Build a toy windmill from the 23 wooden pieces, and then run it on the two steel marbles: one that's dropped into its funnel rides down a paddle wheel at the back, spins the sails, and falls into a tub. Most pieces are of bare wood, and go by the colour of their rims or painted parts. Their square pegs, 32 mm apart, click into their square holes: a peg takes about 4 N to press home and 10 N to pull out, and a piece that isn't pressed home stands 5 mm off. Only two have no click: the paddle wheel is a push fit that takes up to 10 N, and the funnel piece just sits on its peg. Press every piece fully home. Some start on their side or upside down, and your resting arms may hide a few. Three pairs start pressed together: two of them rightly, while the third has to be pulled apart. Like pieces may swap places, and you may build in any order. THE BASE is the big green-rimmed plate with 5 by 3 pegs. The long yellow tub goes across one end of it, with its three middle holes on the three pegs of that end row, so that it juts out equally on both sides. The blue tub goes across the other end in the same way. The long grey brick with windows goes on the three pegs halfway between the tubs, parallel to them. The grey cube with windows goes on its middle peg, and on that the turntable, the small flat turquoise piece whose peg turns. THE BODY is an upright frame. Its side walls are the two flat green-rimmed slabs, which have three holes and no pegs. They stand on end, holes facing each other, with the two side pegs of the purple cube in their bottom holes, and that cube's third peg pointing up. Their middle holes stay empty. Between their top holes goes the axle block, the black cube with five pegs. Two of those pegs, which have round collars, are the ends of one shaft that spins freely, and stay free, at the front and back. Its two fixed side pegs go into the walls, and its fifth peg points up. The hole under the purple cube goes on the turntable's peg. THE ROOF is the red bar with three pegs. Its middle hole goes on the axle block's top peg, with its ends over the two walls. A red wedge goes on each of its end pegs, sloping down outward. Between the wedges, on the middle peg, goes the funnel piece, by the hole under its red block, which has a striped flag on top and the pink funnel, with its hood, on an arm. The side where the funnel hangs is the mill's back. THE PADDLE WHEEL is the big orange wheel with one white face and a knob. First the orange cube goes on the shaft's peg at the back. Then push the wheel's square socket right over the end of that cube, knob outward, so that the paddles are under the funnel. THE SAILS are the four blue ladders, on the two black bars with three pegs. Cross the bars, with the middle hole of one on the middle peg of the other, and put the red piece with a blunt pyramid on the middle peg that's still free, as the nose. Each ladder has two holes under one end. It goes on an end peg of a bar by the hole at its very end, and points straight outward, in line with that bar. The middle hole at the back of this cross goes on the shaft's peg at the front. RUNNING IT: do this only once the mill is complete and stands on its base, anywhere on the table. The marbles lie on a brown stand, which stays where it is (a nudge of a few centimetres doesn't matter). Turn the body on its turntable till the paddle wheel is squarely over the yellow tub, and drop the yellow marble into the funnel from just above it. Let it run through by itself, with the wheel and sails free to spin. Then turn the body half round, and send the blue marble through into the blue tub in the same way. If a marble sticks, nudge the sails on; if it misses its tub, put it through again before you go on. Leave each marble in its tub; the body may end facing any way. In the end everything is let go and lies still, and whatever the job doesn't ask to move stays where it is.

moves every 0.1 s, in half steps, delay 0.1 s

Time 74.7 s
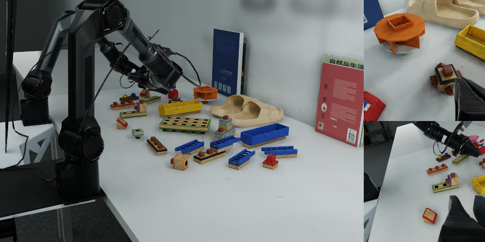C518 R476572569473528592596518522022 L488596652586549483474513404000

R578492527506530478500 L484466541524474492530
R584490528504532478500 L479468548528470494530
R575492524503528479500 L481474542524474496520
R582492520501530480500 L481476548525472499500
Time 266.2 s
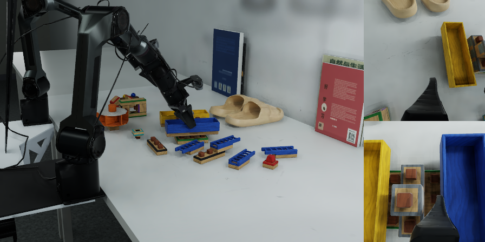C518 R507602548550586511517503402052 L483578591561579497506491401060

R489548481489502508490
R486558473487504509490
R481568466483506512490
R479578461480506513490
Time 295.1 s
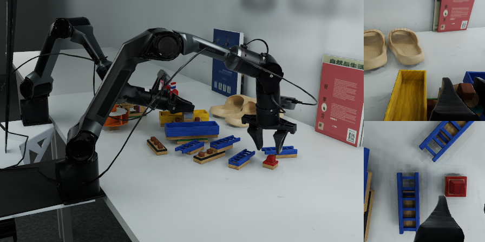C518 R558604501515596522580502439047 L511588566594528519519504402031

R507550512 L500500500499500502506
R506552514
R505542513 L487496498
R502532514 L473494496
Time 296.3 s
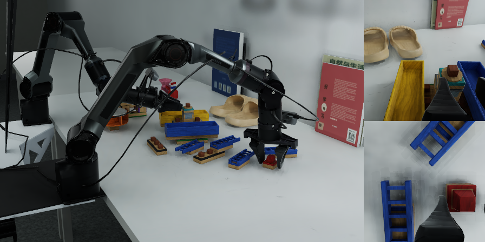C518 R559613501515597522579502439047 L500586563594529518517504402038

R496506507 L485482504
R498504504500498500460 L494482504
R499502502500498500460 L502482505
R500500500500500500467 L506480505
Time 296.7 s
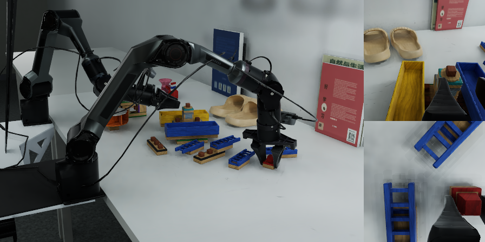C518 R559614502515596522579502439032 L499585563594529518518504402038

R500500500500500500470 L506480505
R500500500500500500470 L504482504
R500500500500500500470 L503486504
L503488504
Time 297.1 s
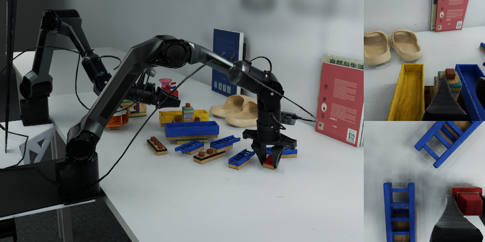C518 R559614502515596522580502440031 L499583563594528518517505402038

L503488504
L503490504
L501492503
L501494503
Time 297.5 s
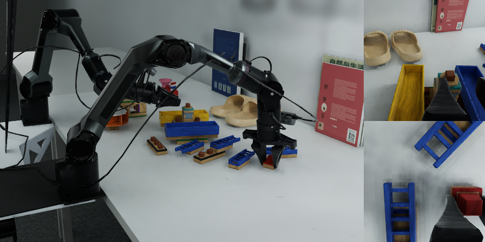C518 R559614502515596522580502440031 L500582563594528518518504402038

hold
hold
hold
hold
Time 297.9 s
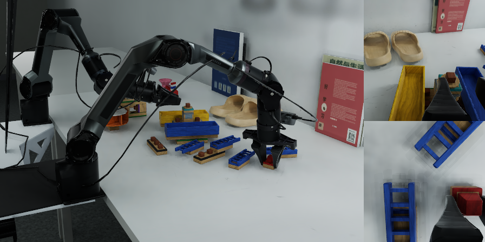C518 R559614502515596522580502440031 L500582564594528518518504402038

R500484500
R499468502
R496442504
R496418507
R483394512499504497490
R472382515497506496490
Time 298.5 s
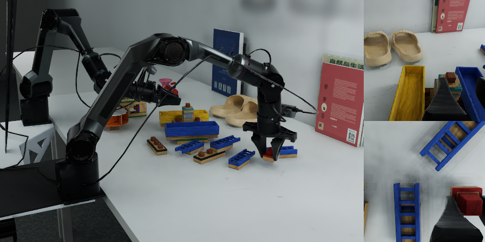C518 R558606504515596523579503439031 L500582564594528518518504402038

R450402520496510498490
R437426525496512498490
R430450524496512500490
R425470521496512500490
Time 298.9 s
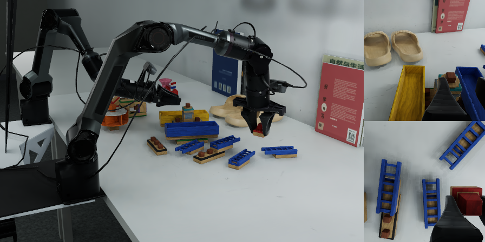C518 R550593509515596522577503436031 L500582564594528518518504402038

R424480518496514498490
R426486515496514498490
R425494512497514496490
R425498508497514496490
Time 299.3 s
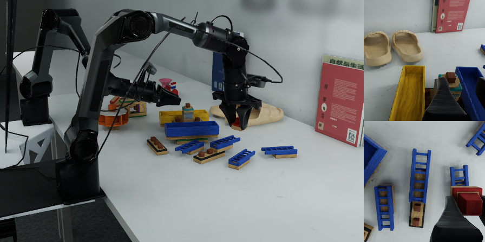C518 R535591513515597519571503430031 L500582564594528518518504402038

R428500507498512495490
R434516503500512496490
R445526499501510494490
R454530498500508496490
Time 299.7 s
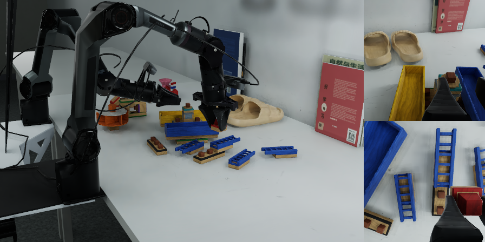C518 R522595515516597518567503426031 L500582564594528518518504402038

R470520497498506495490
R488518496499504493490
R499520497501502494490
R504520497
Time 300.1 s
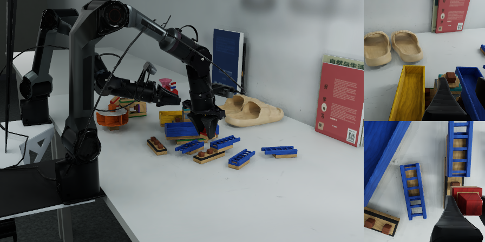C518 R517600514517597517565502424031 L500582564594528518518504402038

R504518497
R504518497
R504512497
R501512498
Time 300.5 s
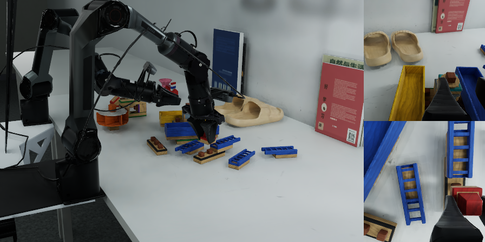C518 R517602514519597518564501424031 L500582564594528518518504402038

R501514498
R501518498
R501516498
R503510499
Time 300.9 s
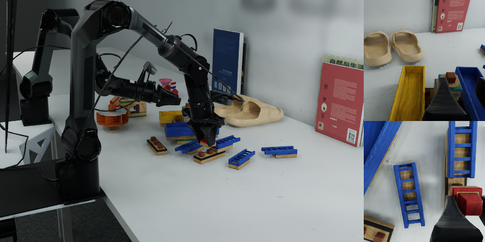C518 R517605514519597517565501424031 L500582564594528518518504402038

R502504501
hold
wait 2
R504504504
R507506508499498497490
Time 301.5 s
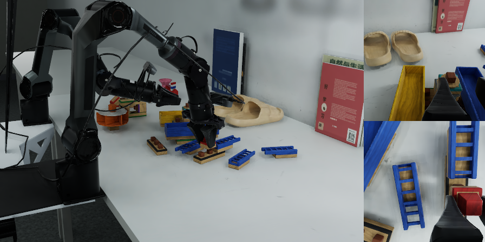C518 R517605514519597517565501424031 L500582564594528518518504402038

R507504508
R508502506
R509502504
R510502503
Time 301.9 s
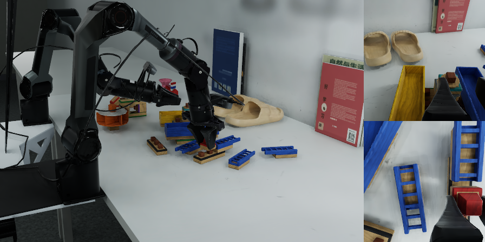C518 R518607515519597517565501424031 L500582564594528518518504402038

R509500504
R507498504
R508496502
R508496502
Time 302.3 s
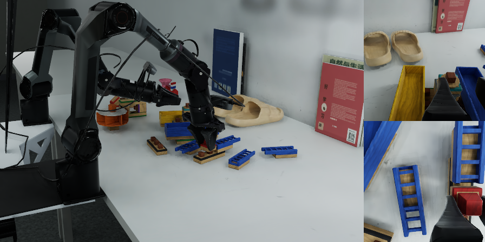C518 R518607515519597517565501424031 L500582564594528518518504402038

R508496502
R508496502
R506496501
R504496500
R503496499
hold
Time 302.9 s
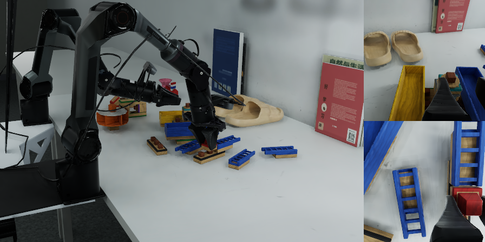C518 R519607516520596518565501424031 L500582564594528518518504402038

hold
hold
R497496496497502501490
R496492494495502502490
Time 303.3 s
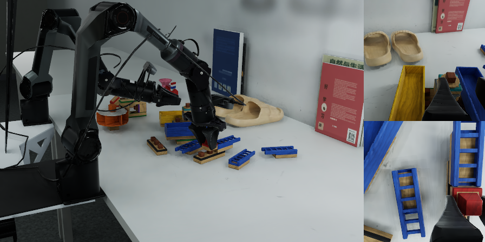C518 R519607516520596517565500424031 L500582564594528518518504402038

R497494496
R496498498
R497502501
R497504501
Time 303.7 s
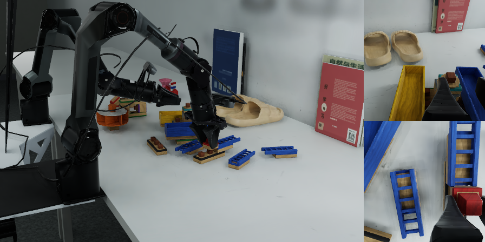C518 R519606515520597515565499424031 L500582564594528518518504402038

R496504500
R496504500
R496504500
R496504500
R496504498
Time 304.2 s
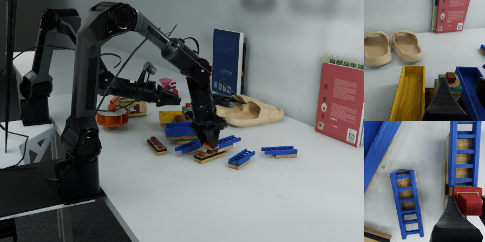C518 R519606516520597515565499424031 L500582564594528518518504402038

R496502498
hold
hold
hold
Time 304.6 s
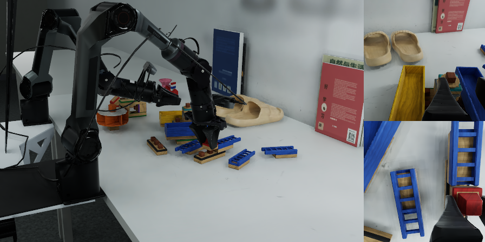C518 R519607515519597515565499424031 L500582564594528518518504402038

hold
R500502500
R499504502
R499506502
R500508500
R500508500
R500508500
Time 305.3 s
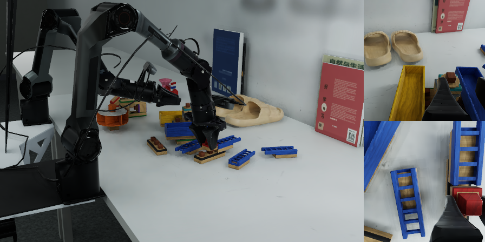C518 R519607515519597515565499424031 L500582564594528518518504402038

R502510501
R500512500
R494520495498500504490
R487528491495500506490
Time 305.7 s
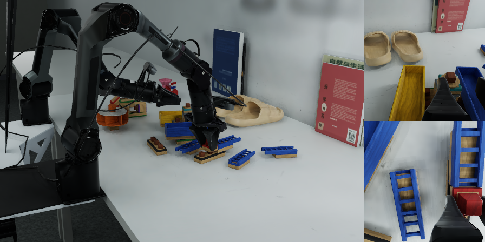C518 R519608516519597515565499424031 L500582564594528518518504402038

R478538485493500510490
R473546482492500512490
R471546481491500513490
R473540482491500513490
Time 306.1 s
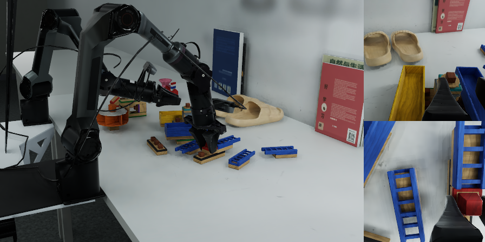C518 R519610515518597514565499424031 L500582564594528518518504402038

R473540482491500513490
R488520492497500505490
R505500503502500496490
R504502502
R502504501
R502504501
R502504501
R502504501
R502504501
R500504500
R498504499
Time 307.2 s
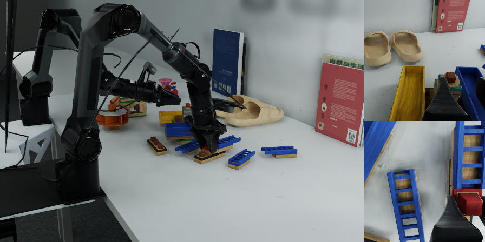C518 R519610516519597514565498424031 L500582564594528518518504402038

R498504499
R498504499
R498504499
R498504499
R498504499
R490510493497500505490
R484516488495498511490
R472534480489498517490
R460550473487500522490
R459548475487498522490
R462546477488500521490
R463546475488500521490
R467544477485500517490
R469542478483500512490
R467542477486500511490
R466544474489500513490
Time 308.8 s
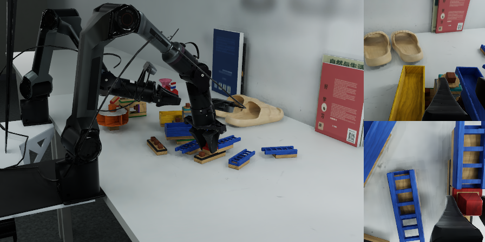C518 R519610516520597513565497424031 L500582564594528518518504402038

R467542477495500515490
R467542477498500517490
R468542480497498523490
R469540480497498528490
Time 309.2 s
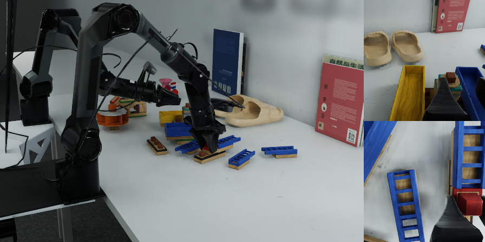C518 R519610516521597515565497424031 L500582564594528518518504402038

R469538480491498527490
R469536480485498526490
R469536480480498522490
R469538480480500519490
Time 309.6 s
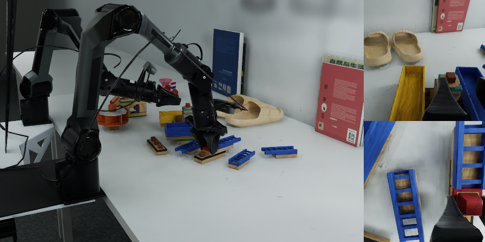C518 R519610516517597515565501424031 L500582564594528518518504402038

R470538479484500514490
R469540478490500511490
R487518489498500504490
R505492503503500495490
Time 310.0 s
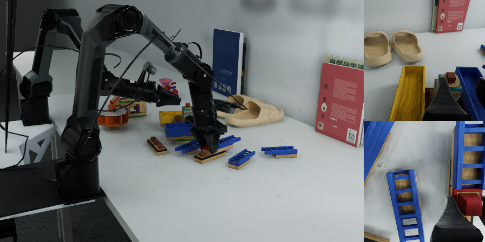C518 R519610516518597514565499424030 L500582564594528518518504402038

hold
hold
hold
hold
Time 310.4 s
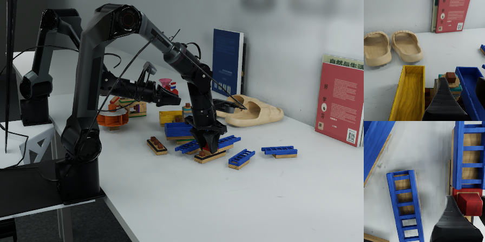C518 R519610516519597514565498424030 L500582564594528518518504402038

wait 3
R499500497500500500514 L505498498497504501500
R499500497500500500510 L509494495494510504500
R499500497500500500507 L514488494492518507500
L516482490490524511500
R500480500 L512478490489532517500
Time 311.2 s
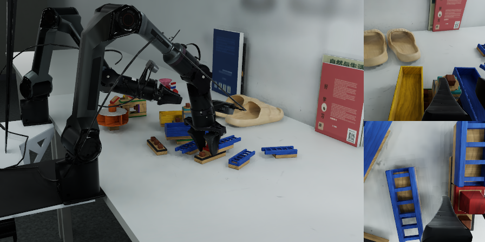C518 R519611515518597513565498424040 L502581564594533511512500401038

R498466499 L508474493489538522500
R486446506503496499500 L495474502491540527500
R477432515503494499500 L482478509497540530500
R464438536505488498500 L468486520503534530500
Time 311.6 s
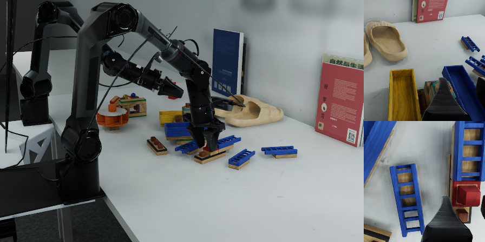C518 R517605515518597514566499425040 L502577564588546490492494401038

R451448554507484499500 L462492528507528530500
R450462556507484499500 L462496528509522527500
R460478549507488499509 L455500538511518528500
R472490540507492499509 L449502544514516527500
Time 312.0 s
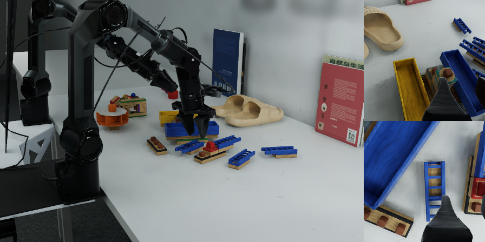C518 R510600523517597517573499432043 L495575569578559480480494402038

R479498534506494501505 L450504547514512527500
R486498524506498501500 L466504532511508519500
R492504516 L474504525508504515500
R497508510 L477502524507502512500
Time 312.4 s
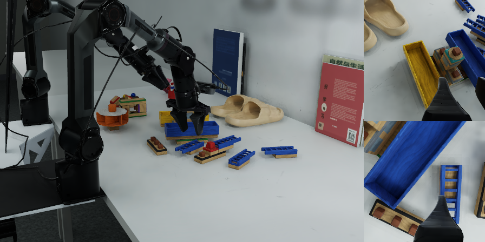C518 R508600527517597520575500434048 L489576575569569480475497403038

R498510508 L477502524505502512500
R498512508 L480500523505502509500
R498512508 L484500519505502507500
R496508507 L490500511504502504500
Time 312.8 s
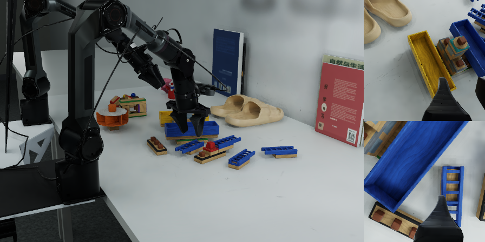C518 R508602527518596520575500434048 L485576579565574481475497403038

R496504507 L490502511504500506500
R496502507 L489500513504500504500
R497502505 L488500514504500506500
R497500505 L489500513
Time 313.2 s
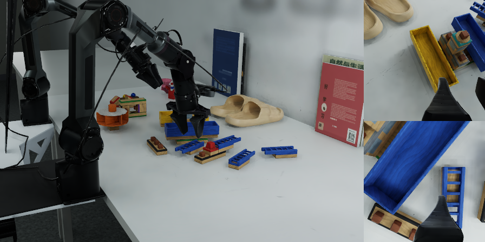C518 R508602527517596520575500434048 L484577580563576482474499403038

R497500505 L494500508
L497500505
hold
hold
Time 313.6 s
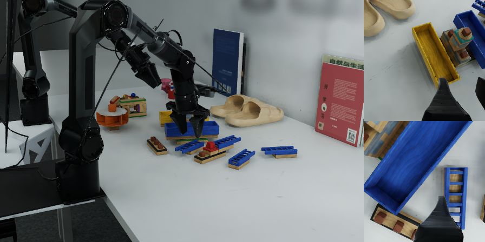C518 R507603528517596521575501434048 L483577582562577483475498403038

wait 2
R504516504
R506530510
R506534510
R504534506
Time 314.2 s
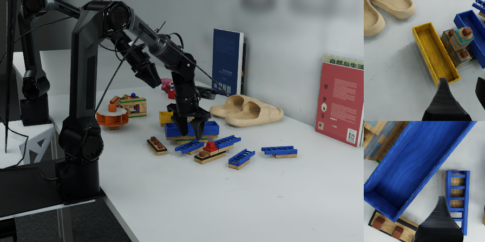C518 R508606529517596521575501433048 L483577582562577483474499403038

R503528504
R501524503
R501518503
R501518503
